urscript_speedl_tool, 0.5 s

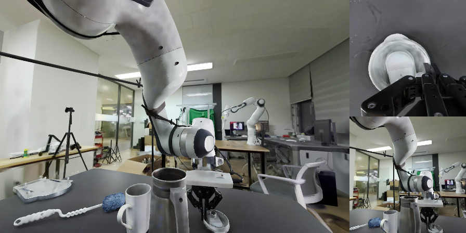R 106 319 463, 0 100 0, -99 0 17, 6. Camera 344, 0 -8 100, 100 -1 0

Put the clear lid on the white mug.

speedl(in_tool([0.005, 0.016, -0.115, 0.00, 0.00, 0.00]), a=5)
rq_move(255)
